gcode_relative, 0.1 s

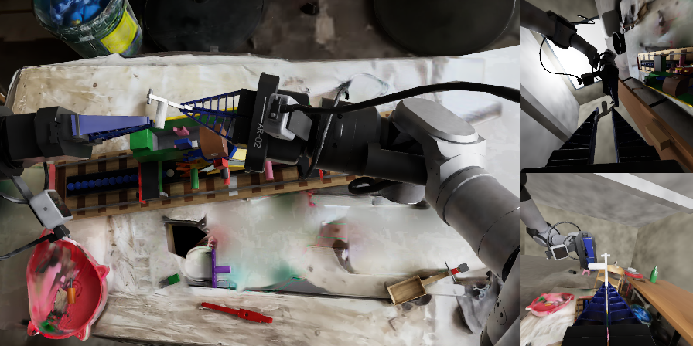R 379 -11 303, 12 96 25, 97 -17 19, 4. L 349 32 332, 13 -97 -19, 24 21 -95, 26. Camera 142 -205 855, 26 17 -95, 3 -99 -17

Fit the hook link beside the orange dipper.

T1 G91 G1 X0.0 Y0.0 Z0.0 A0.0 B0.0 C0.0 S0.0
T2 G91 G1 X0.5 Y-1.5 Z-0.2 A0.0 B0.0 C0.0 S27.4
